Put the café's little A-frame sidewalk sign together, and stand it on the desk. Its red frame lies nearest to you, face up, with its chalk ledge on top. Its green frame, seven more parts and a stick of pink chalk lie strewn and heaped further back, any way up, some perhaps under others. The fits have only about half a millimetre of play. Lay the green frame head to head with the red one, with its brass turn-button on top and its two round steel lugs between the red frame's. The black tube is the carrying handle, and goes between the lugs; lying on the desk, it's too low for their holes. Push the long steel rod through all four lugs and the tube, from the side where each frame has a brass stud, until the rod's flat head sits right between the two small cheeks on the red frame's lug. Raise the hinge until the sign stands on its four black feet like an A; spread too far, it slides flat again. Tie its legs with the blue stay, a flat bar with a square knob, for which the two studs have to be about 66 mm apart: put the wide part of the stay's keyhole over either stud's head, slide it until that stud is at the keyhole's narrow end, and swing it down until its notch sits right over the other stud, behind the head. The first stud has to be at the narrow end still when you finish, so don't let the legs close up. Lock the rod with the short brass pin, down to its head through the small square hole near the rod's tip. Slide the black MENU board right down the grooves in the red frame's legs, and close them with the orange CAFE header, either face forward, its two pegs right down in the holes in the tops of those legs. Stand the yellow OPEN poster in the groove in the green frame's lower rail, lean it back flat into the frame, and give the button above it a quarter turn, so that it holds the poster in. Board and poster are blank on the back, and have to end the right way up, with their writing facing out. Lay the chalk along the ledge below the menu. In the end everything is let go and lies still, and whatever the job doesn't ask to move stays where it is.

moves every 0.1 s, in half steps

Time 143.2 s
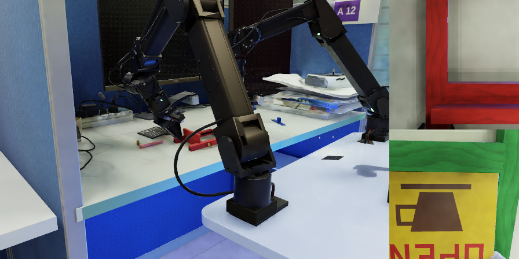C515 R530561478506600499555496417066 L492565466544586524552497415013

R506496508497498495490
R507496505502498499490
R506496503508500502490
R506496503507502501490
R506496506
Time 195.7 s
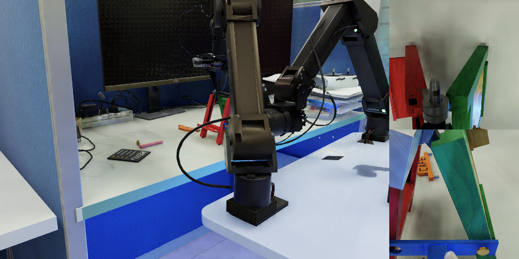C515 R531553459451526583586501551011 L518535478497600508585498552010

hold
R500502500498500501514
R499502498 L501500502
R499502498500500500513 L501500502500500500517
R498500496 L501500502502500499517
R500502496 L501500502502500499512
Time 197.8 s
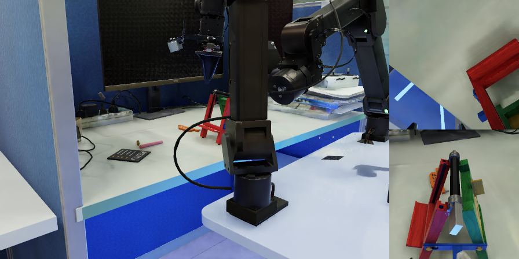C515 R534529446452533582586499551026 L507524444491599505501495600025

R504502503 L442524459499398498500
R504502503 L437534475499398498500
R504502503 L435540485497400499500
L431548498498400496500
L427552507498400496500
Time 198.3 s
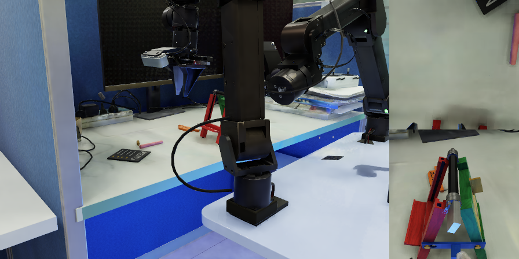C515 R534529446453534582586499550026 L492533439492600497429496570025

L423558521499398498500
L419562532499400498500
L415570545499400498500
L414576555499400498500
L427570555498416496500
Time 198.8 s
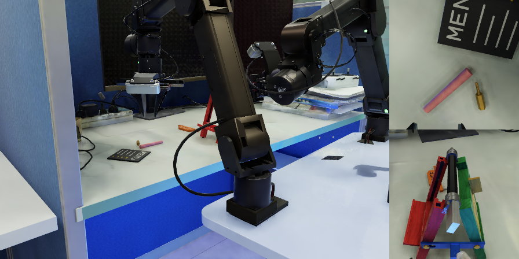C515 R534529446453534582587499550026 L472548450497600493400497501025

L442562552498432496500
L455552547498448496500
L463548545497458495500
L481530524497474495500
L499514503495488496500
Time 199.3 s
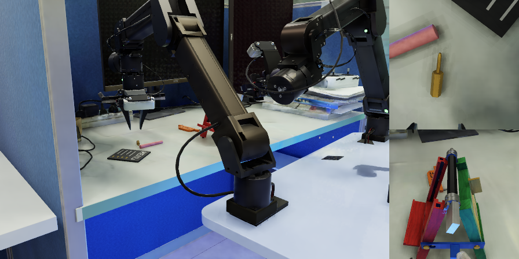C515 R534529446453534582587499550026 L462558462501600493405499468025

L506502494496496497500
L506504494
L503506494
L503504494
L504504495
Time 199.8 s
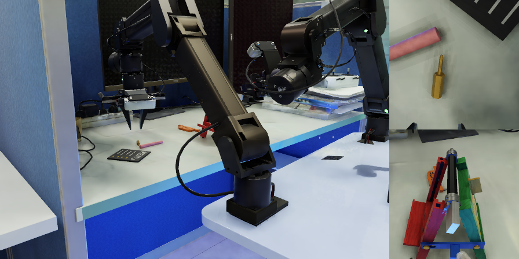C515 R534529446453534582587499550026 L463558461501600493405499467025

L503504496
hold
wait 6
L501506497500504500500
L503512496500508500500
L499508498501508502500
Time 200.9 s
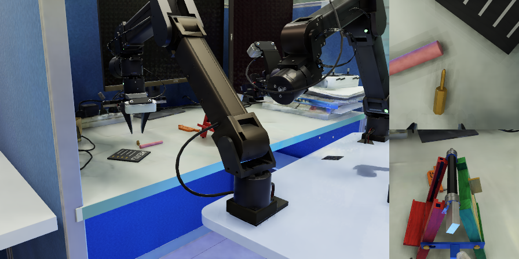C515 R534529446453534582587499550026 L464561460503599490405500469025

L498502501504510503500
L499502498505512504500
L498500501503510505500
L496502502503510505500
L497504499502510504500
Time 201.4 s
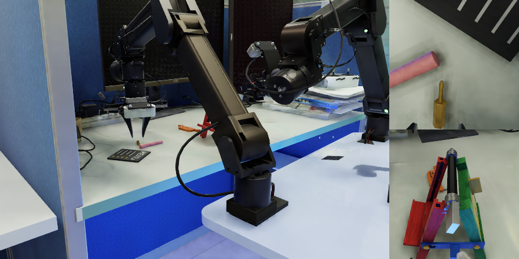C515 R534529446453534582587499550026 L464564458502600490403500474025

L497502499502508504500
L496502500502508504500
L496504500502510504500
L496502500502508504500
L496502500503506505500
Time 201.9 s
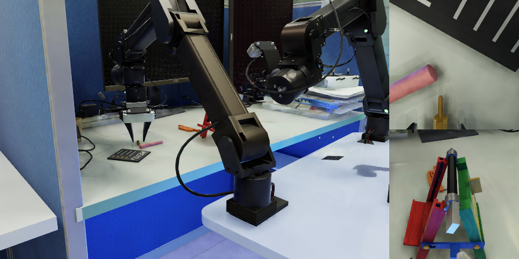C515 R534529446453534582587499550026 L465566457502599490402500479025

L495504503503504505500
L495504503
L495506503
L496508502
L495504503
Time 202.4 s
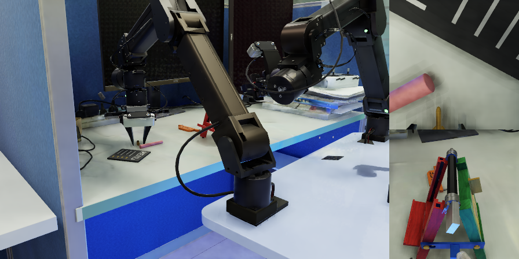C515 R534529446453534582587499550026 L465569457501600491402499479025

L495506503
L495510503
L500500500500500500500
hold
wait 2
L498502501500500500475
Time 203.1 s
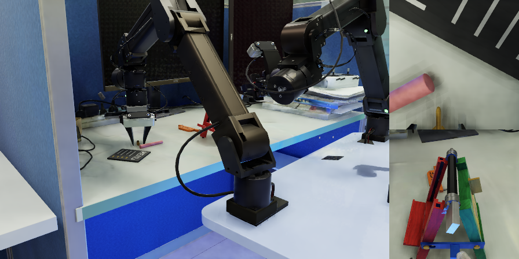C515 R534529446453534582587499550026 L465569457501600491402499479019

L498500501500500500475
L498500501501502502488
L497500499501502502493
L497500499501500502493
L497500499499500503493
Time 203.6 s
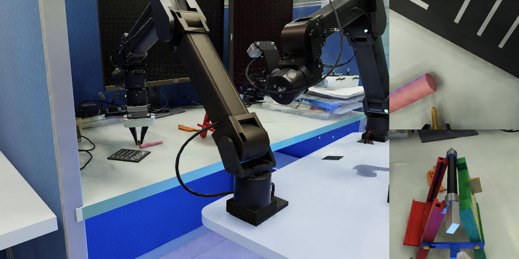C515 R534529446453534582587499550026 L465569457501600491402500480008

hold
hold
hold
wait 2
L500480500
L500458500
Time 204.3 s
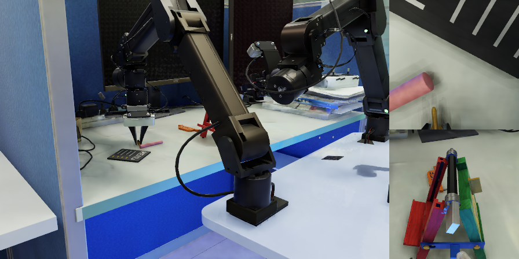C515 R534529446453534582587499550026 L464568457500600490402498480008

L510440506506504494493
L521432509511508492493
L555420527533526482493
L585412541552542474493
L605410557565552470493
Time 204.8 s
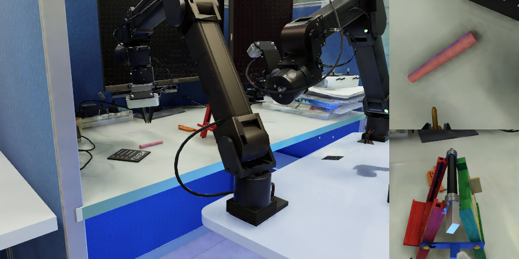C515 R534529446453534582587499550026 L474551461509599510400510498008

L609414564569556468493
L609420564569558468493
L610422561572558468493
L613428558573558467493
L613430558573558467493
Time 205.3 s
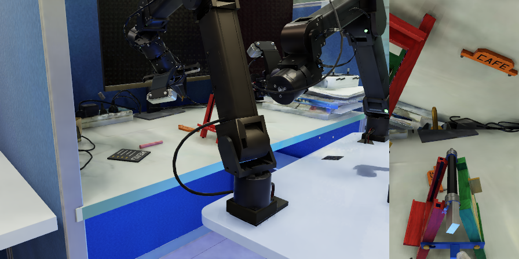C515 R534529446453534582587499550026 L498537473544577546415520548008

L610436557573558467493
L611440554573558467493
L599452549567552469493
L588464541559548471493
L552472524540528481493
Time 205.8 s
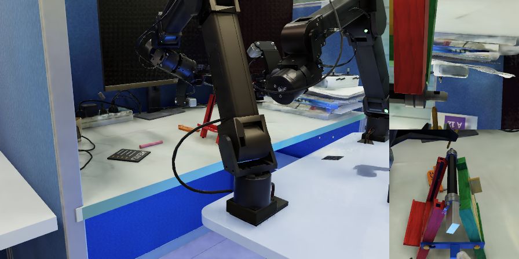C515 R534529446453534582587499550026 L519530484576542550444505582008

L524476510521512489493
L508476502512504493493
L504478500508504494493
L505478502508504494493
L505476502508504494493
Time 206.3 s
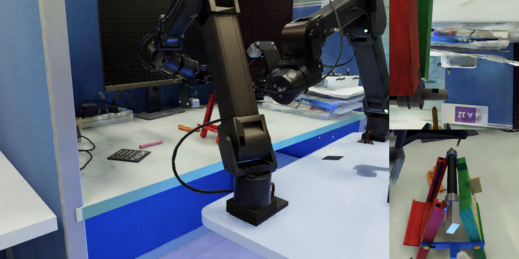C515 R534529446453534582587499550026 L521529484579538549447501584008

L504484500504502495493
L503490501
L502494499
hold
hold
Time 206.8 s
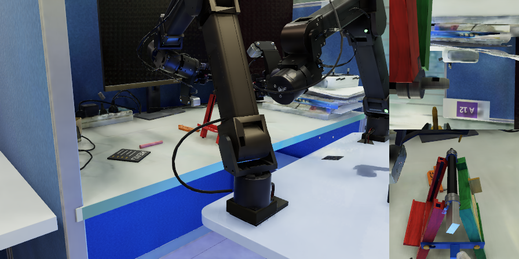C515 R534529446453534582587499550026 L522528485579536549447501585008

hold
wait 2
L496504500
L492506498502500499493
L492508498
L492512498503502501493
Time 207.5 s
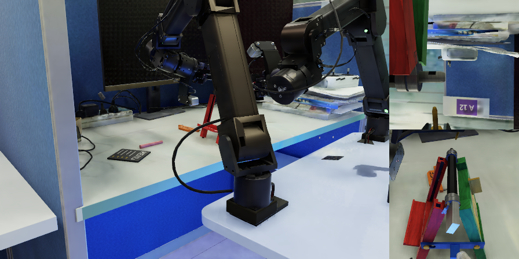C515 R534529446453534582587499550026 L520527484579535550447499585008

L495514498
L496516497
L497512499
L498512501
L500512500
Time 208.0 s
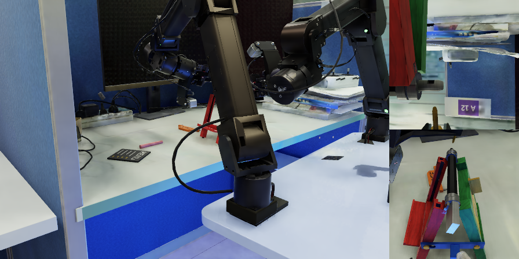C515 R534529446453534582587499550026 L519528484579535550448498585008

L500510500
L500508500
L500510500
L500508500
L500504500
hold
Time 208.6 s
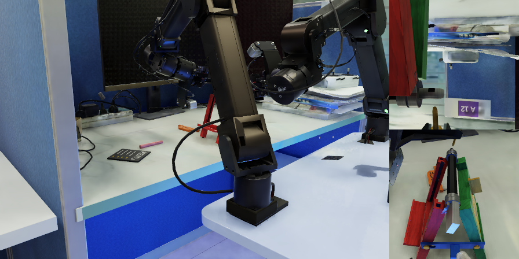C515 R534529446453534582587499550026 L520530484580535549448499585008

hold
L500502500
hold
hold
L502502499
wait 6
L500502500
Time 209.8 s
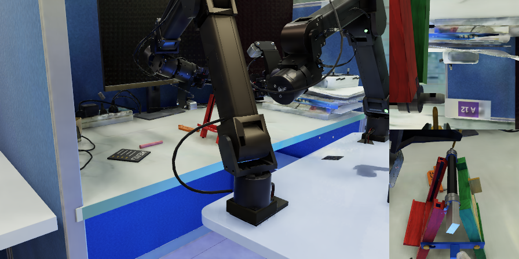C515 R534529446453534582587499550026 L520530484580535549448499585008

L499502498
L499504498
L497504499
L498504501
L498504501
L500504500
L500506500
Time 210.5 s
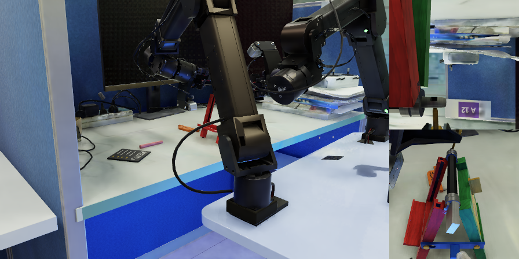C515 R534529446453534582587499550026 L520531484580535549448499585008

L500508500
L498508501
L498508501
L497510499
L497510499
